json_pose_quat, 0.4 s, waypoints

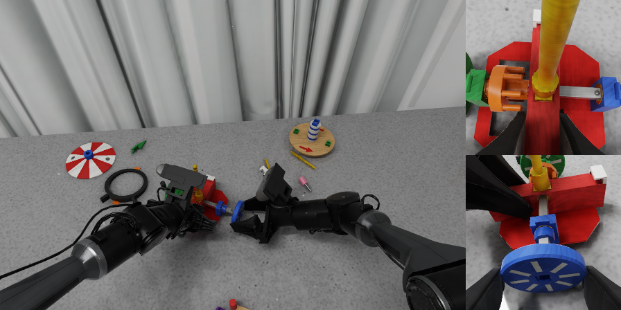R 372 -89 34, 31 81 -50, 87 -45 -19, 59. L 393 14 37, 57 -30 -76, -46 -89 1, 22. Camera 2 -30 654, 66 -7 -75, -10 -99 0
{"right": {"position": [0.372, -0.089, 0.034], "rotation": [0.327, -0.764, -0.410, -0.376], "gripper": 0.059}, "left": {"position": [0.393, 0.014, 0.037], "rotation": [0.086, 0.913, -0.219, 0.333], "gripper": 0.022}}

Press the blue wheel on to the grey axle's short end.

{"right": {"position": [0.377, -0.082, 0.035], "rotation": [0.327, -0.765, -0.408, -0.376], "gripper": 0.018}, "left": {"rotation": [0.086, 0.913, -0.218, 0.333], "gripper": 0.000}}
